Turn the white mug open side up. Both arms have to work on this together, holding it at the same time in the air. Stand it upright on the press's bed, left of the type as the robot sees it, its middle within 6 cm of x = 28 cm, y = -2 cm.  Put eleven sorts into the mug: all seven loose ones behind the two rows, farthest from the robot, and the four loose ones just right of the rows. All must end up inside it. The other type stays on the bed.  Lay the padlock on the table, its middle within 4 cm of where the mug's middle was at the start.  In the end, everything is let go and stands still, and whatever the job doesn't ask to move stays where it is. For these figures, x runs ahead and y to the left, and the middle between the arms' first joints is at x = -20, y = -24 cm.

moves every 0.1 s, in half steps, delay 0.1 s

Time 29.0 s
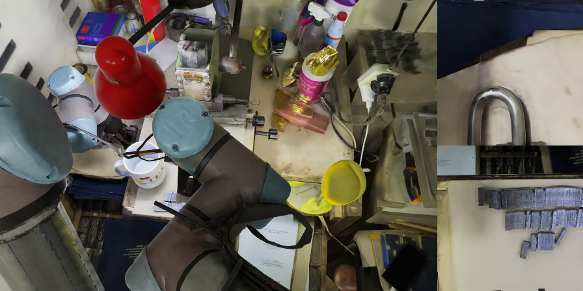C562 R492660324503596526401500512030 L432718365523597499403523503020

L500498500500500500480
L500498500500500500480
hold
L500498500500500500487
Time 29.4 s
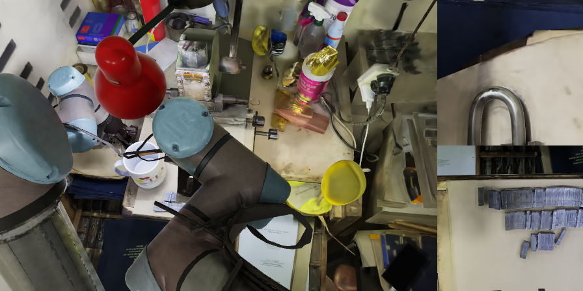C562 R492660324503596526401500512030 L432718365523597499403523503010

L500498500500500500490
L500498500500500500490
L500498500500500500490
L496484500
L494472501
L482458500502488500490
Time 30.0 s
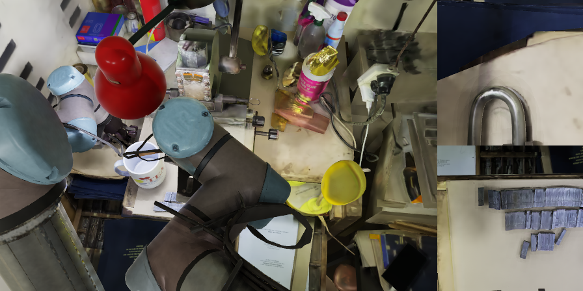C562 R492660324503596526401500512030 L432716365523597499403523503010

L472448499502474500490
L458450498502450500490
L451454495500432498490
L443466494500416498490
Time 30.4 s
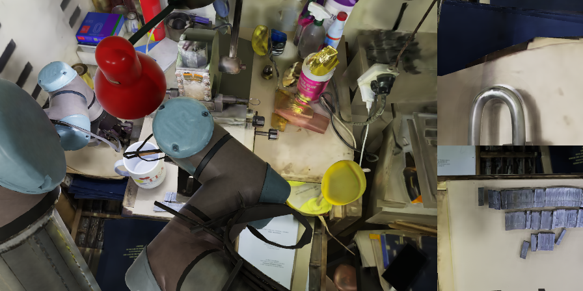C562 R492660324503596526401500512030 L429711365523597502403523491010

L437474493500408500490
L431488493500402500490
L429500493500400500490
L431512493500406500490
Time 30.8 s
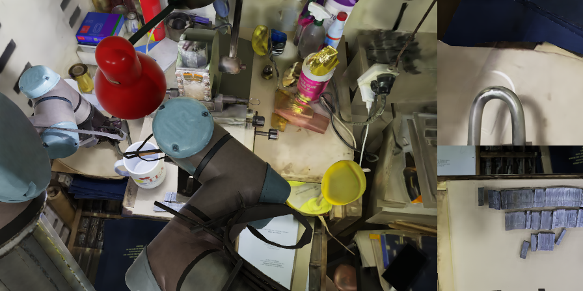C562 R492660324503596526401500512030 L422708364521597511414523455010

L433522493500412500490
L449534495500436500490
L465546496500456500490
L479548496500476500490
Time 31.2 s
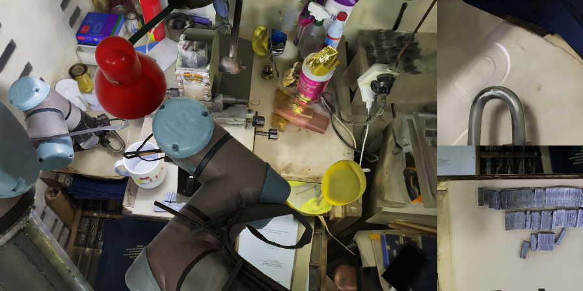C562 R492660324503596526401500512030 L414711363516597517434523429010

L490544497500488500490
L494532497
L496522498
L498514498500498500514
